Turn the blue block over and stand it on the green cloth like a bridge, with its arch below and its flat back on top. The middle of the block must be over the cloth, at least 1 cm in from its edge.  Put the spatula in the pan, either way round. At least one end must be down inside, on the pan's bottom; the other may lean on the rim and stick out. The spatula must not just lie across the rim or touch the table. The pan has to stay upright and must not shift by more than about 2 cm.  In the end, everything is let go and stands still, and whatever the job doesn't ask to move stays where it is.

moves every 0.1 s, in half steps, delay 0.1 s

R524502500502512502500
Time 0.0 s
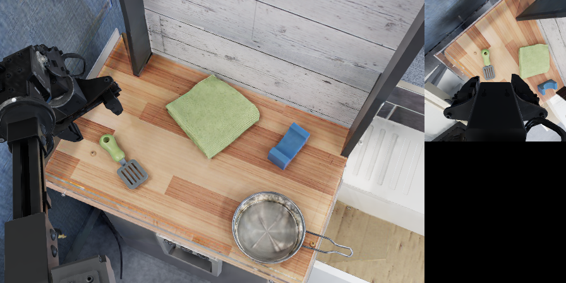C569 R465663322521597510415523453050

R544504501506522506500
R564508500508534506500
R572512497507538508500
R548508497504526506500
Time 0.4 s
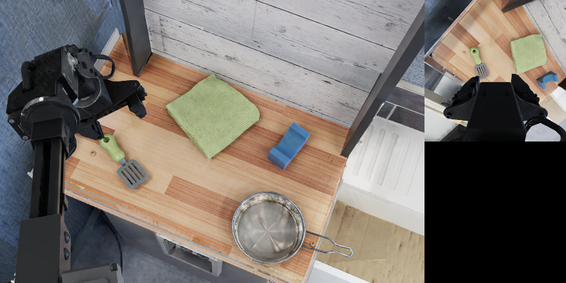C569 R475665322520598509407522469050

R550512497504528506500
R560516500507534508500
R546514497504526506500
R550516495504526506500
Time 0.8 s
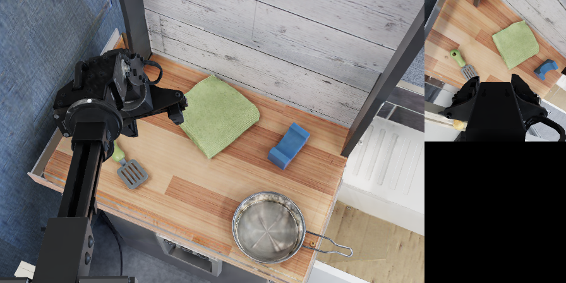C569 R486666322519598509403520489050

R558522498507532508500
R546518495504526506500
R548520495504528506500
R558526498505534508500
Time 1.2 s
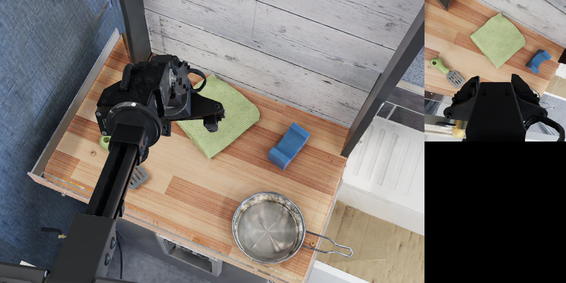C569 R495668322517598511402516507050

R544520497504526506500
R548522495504528506500
R558526500507534508500
R544522499506524506500
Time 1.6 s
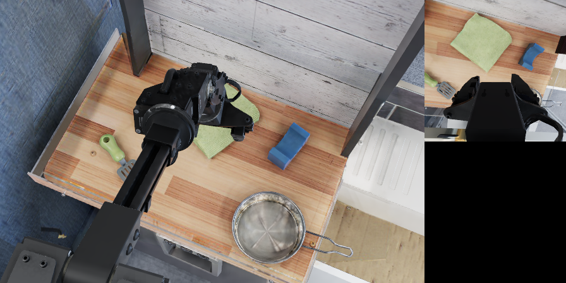C569 R506674321515598510404511527050

R550522499506526506500
R558524502508534506500
R544524501504526506500
R542520503506522504500
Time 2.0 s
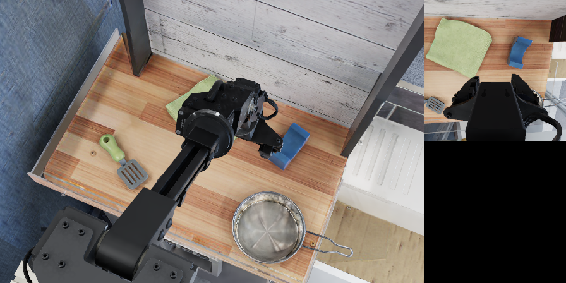C569 R515679319512599508411507544050

R540518507508522505500
R538520504506522504500
R534514504506520502500
R524514506506514502500
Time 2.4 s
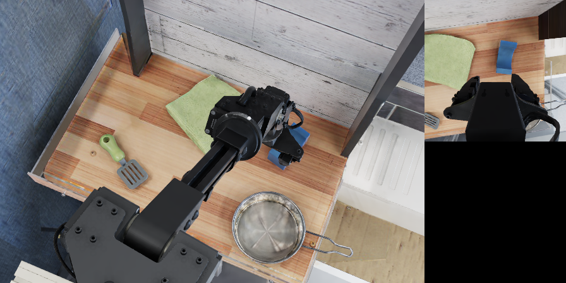C569 R521683319511599509417504556050

R518514507506510502500
R514512505504508502500
R514510507504508500500
R514508507504508500500
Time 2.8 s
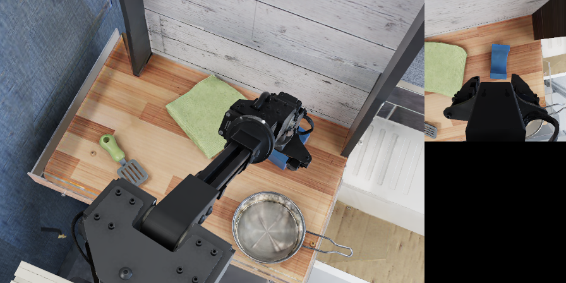C569 R524686319510599510420502560050

R514510507504508500500
R511510509504506500500
R507504508
R503500508
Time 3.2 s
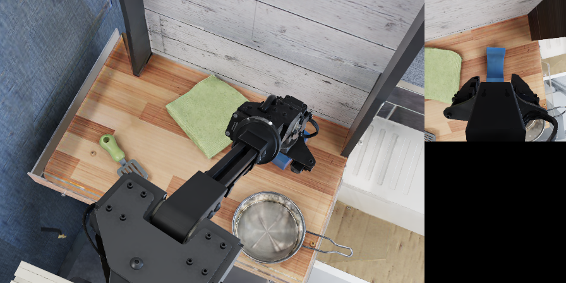C569 R525688319510599509422502563050

R503496508
R503496508
R504498506
R503496508
R502498504
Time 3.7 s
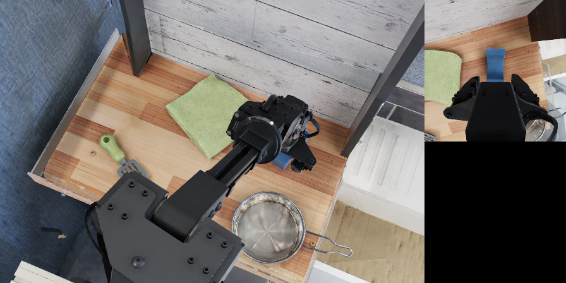C569 R525688319510599510422501563050

hold
hold
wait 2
R502514500
R502530500
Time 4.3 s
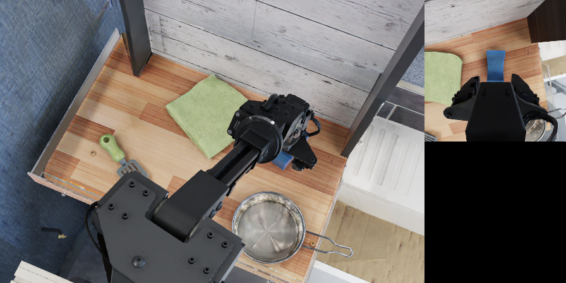C569 R526688320511599512423501563050

R500534498
R498532496
R498522494
R496516494
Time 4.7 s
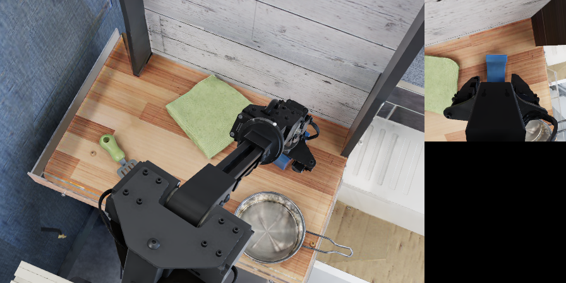C569 R526693321511599512423501563050

R498508494498500502460
R498504496500500502460
R498502494500502502465
R498504494498502502471
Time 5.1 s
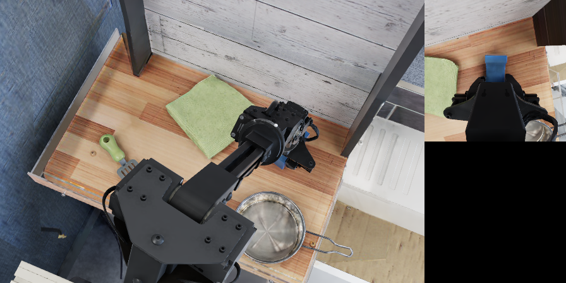C569 R526694321511599513423500564030

R500502496498500500471
R498502494498500500471
R498492494488492497490
R496482496478482495490
R492482497472478494490
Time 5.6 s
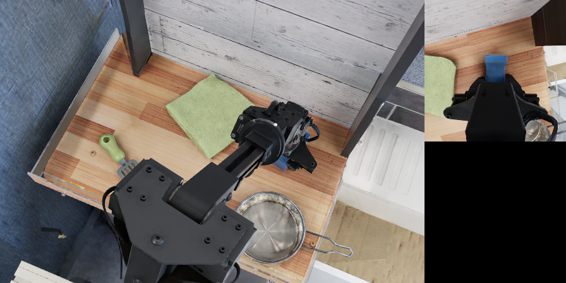C569 R527693319512599506420506560030

R492480503472476492490
R492480505470474492490
R490484501470474492490
R488486501470474492490
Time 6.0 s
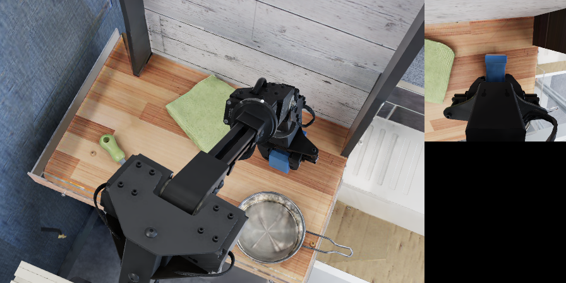C569 R526689318517598487412521544030

R488486501468472494490
R486484501470472494490
R486486499470472492490
R486486499468472492490
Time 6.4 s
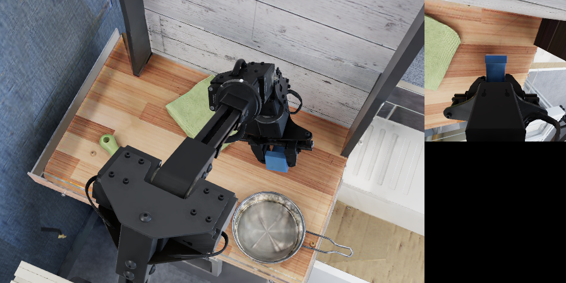C569 R524687317525592470408532521030

R484488501470474492490
R484490501470474492490
R484490499468472492490
R484490499468472492490
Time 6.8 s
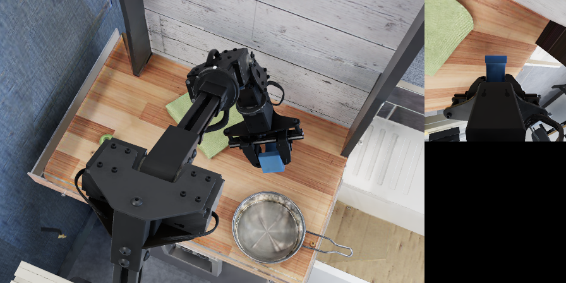C569 R522685316536582456408538496030

R482490499468472492490
R482490499470474492490
R482490499470474492490
R484490499468472492490
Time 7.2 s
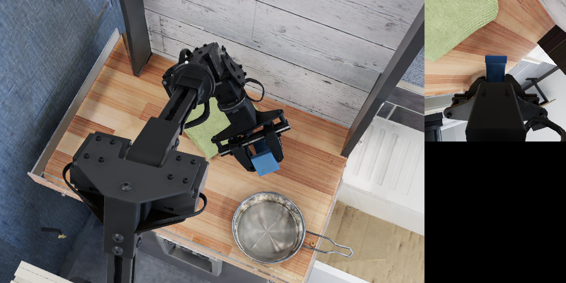C569 R519683314549570448413539471030

R482492499468472492490
R480494497469472490490
R480494495467474490490
R480496497466474492490
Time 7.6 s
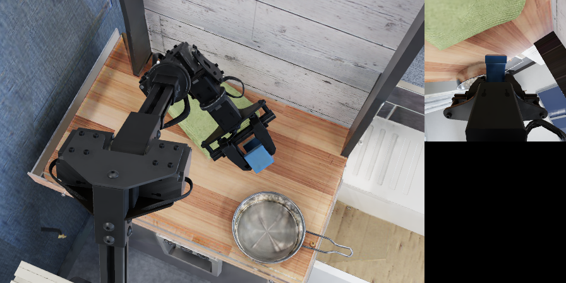C569 R516681315562556445422536448030

R482498493466474492490
R480498493466472492490
R481500491466472492490
R480500493466474492490
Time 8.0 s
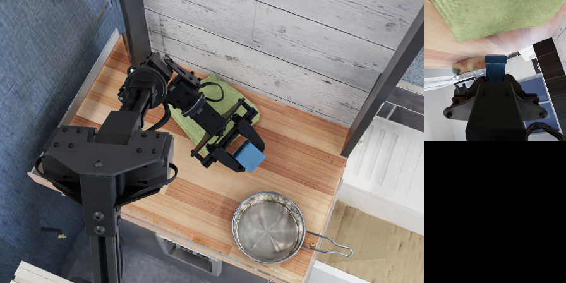C569 R513681314575541448435526428030

R480500493464474492490
R482502495467472490490
R484506495469474490490
R488504495478484493490
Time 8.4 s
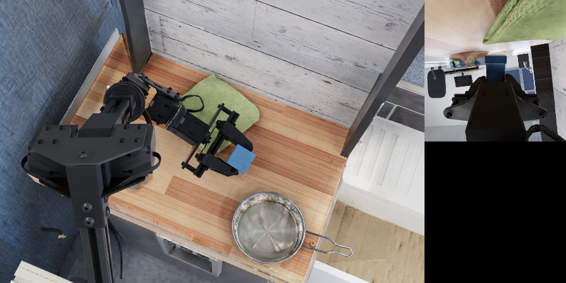C569 R510682314585526454450512414030

R492504495484488495490
R494506496486488495490
R492510495484488495490
R492510497486490495490
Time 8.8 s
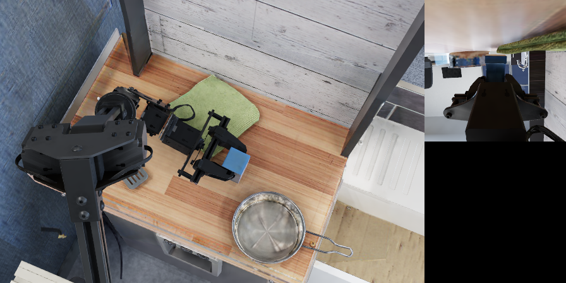C569 R509684313588521458456505410030

R496504498492494495490
R498500496
R498496498
R500496498
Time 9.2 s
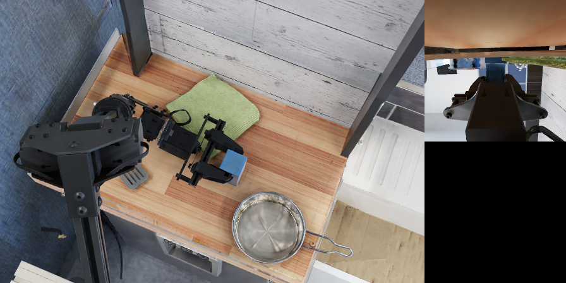C569 R509685313589519460458503409030

R500496498
R498496498
hold
hold
hold
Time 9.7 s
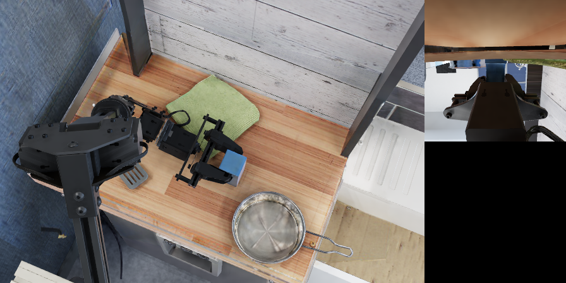C569 R509684313590518460459503409030

hold
R500502502
R500508502
R500510502
R500510504
R500506504502500502514
R500504502502500502509
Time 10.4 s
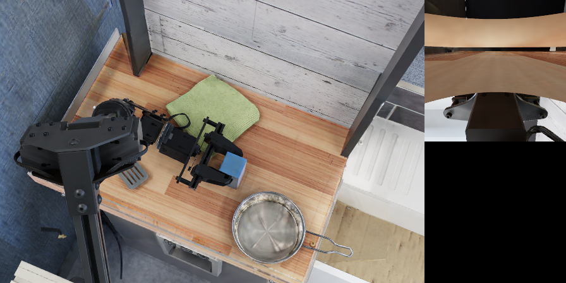C569 R509685312590517460459501409031

R500504502502502500507
R500504504
R500504502
hold
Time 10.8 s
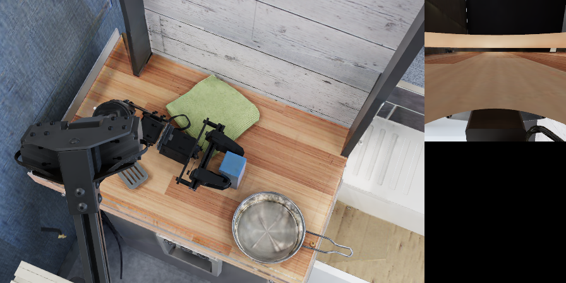C569 R509686312590516460459500409039

R500502500507500516511
R502500500514500531511
R502496500518500535506
R502494500518502535500
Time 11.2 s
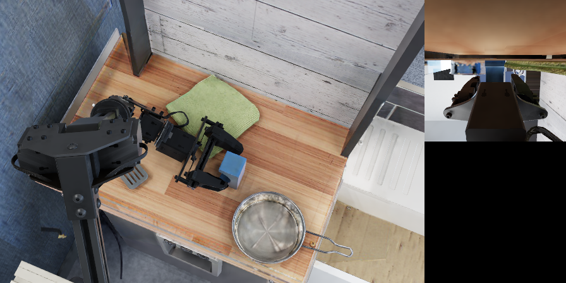C569 R508687313587533463460501408049

R504496496516502537500
R506496498518502535500
R506494496518502535500
R504496496516502535500
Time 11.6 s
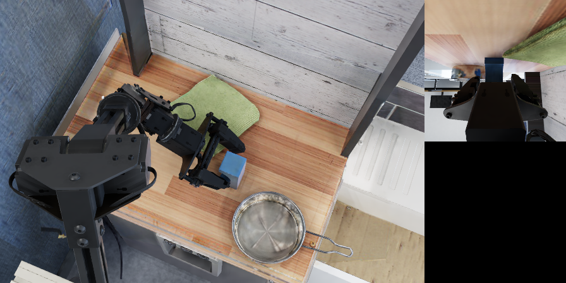C569 R508687313574559468460500408049

R504494498518504535500
R506494496518504535500
R506494496518504535500
R506496496518502535500
